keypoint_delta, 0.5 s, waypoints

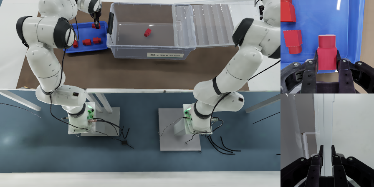R 805 831 847, 9 100 -1, 100 -9 -1, 17. L -307 984 914, -13 99 4, -9 -6 99, 32. Camera 1070, 1 93 36, 100 -1 0

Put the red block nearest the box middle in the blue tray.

R500500500518498500483501501 L487556494504502469500498531
